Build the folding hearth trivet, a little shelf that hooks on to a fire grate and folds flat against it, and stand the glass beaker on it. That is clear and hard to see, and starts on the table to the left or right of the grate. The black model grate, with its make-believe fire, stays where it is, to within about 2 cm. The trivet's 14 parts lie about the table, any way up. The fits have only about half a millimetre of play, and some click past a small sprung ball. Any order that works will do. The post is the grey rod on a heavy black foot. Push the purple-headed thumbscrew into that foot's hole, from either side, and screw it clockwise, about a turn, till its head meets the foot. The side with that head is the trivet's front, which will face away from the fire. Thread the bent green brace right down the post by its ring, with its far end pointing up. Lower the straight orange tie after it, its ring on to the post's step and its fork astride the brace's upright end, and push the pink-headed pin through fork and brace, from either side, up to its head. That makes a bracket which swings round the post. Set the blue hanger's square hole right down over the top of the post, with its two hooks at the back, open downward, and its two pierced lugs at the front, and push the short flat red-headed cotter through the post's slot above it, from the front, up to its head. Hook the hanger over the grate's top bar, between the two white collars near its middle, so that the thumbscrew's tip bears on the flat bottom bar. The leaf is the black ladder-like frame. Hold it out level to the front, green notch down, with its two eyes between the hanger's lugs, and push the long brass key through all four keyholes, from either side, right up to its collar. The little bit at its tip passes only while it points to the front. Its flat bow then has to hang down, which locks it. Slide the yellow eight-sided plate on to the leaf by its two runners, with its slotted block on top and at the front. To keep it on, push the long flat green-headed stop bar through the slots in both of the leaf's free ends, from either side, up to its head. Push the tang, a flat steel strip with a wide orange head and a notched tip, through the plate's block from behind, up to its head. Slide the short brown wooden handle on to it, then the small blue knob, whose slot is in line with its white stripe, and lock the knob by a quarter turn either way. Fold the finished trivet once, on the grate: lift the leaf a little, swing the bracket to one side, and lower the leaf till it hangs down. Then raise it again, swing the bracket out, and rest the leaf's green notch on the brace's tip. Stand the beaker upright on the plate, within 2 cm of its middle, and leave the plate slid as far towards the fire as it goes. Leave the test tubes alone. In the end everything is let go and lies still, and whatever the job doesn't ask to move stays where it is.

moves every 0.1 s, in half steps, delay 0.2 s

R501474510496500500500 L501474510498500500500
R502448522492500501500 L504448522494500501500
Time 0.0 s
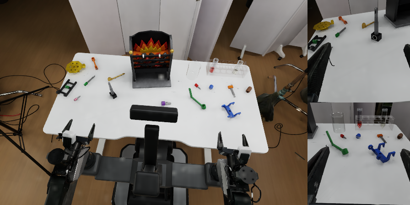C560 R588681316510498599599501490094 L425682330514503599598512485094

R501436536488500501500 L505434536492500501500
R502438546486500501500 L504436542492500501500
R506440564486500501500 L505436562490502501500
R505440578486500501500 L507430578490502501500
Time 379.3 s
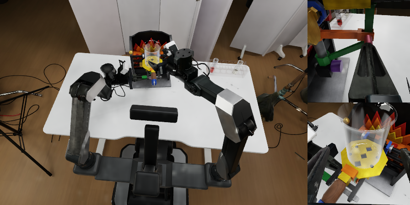C560 R508644392444529578581502558093 L495680391600499510510500400000

L510502497
L506502497
L506502497
L506502497
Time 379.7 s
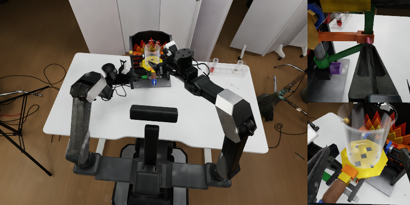C560 R508644392444529578581502558093 L496680391600499510510500400000

L506502497
L504502498
L504502498
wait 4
L478500496500500500519
L459498494500500500519
L451496494500500500513
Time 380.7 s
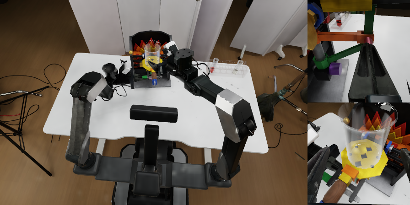C560 R508644392444529578581502558093 L496680391600500509509499400005

L460492504
L466490503504496498540
L468492501504498498540
L468494503502498500528
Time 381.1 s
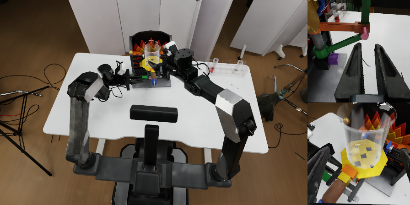C560 R508644392444529578581502558093 L490681389600500508508498400042

L472494504502496500508
L474492502
L474494500
L474494502
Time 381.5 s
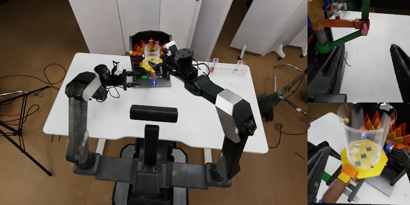C560 R508644392444529578581502558093 L486681389600500509509498400059

L476492502
L482494502
L488492503
L492494503
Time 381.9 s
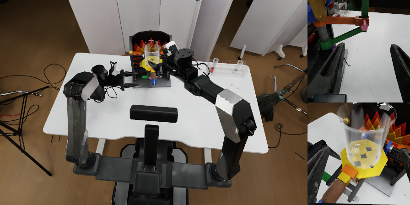C560 R508644392444529578581502558093 L484681389600500509509498400059

L492494503
L490494503
L490494503
L492494503
L496496500
hold
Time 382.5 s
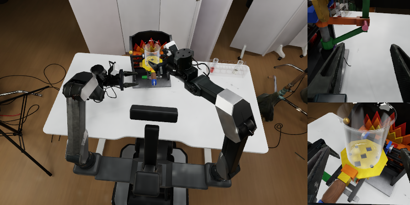C560 R508644392444529578581502558093 L483680389600499510510499400059

hold
hold
hold
hold
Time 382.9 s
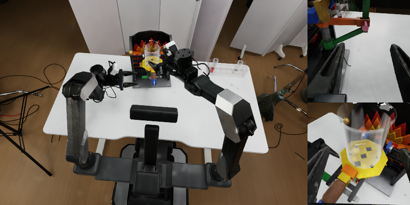C560 R508644392444529578581502558093 L483680389600499510510499400059

hold
hold
hold
hold
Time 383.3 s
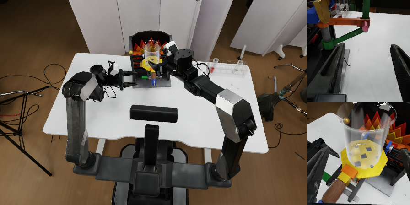C560 R508644392444529578581502558093 L483680389600499510510499400059

hold
hold
hold
hold
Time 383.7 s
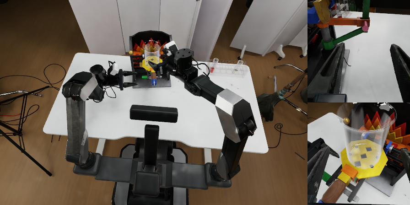C560 R508644392444529578581502558093 L483680389600499510510499400059

done
